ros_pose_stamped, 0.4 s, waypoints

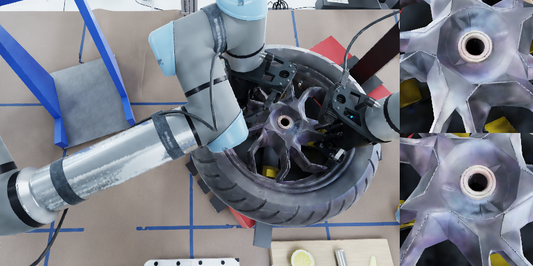R 393 -323 199, 9 17 -98, 88 -48 0, 14. L 492 -148 200, -13 -17 -98, -82 57 1, 14. Camera 211 -19 794, 33 -2 -94, -3 -100 1
right_pose: {position: {x: 0.3929, y: -0.3234, z: 0.1994}, orientation: {x: -0.856, y: -0.508, z: -0.084, w: 0.049}}
right_gripper: {position: 0.0137}
left_pose: {position: {x: 0.4916, y: -0.1481, z: 0.2002}, orientation: {x: 0.461, y: -0.881, z: 0.048, w: 0.097}}
left_gripper: {position: 0.0136}

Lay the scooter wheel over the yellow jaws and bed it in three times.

right_pose: {position: {x: 0.3949, y: -0.3224, z: 0.1952}, orientation: {x: -0.856, y: -0.508, z: -0.084, w: 0.048}}
right_gripper: {position: 0.0000}
left_pose: {position: {x: 0.4930, y: -0.1469, z: 0.1955}, orientation: {x: 0.462, y: -0.881, z: 0.048, w: 0.097}}
left_gripper: {position: 0.0000}
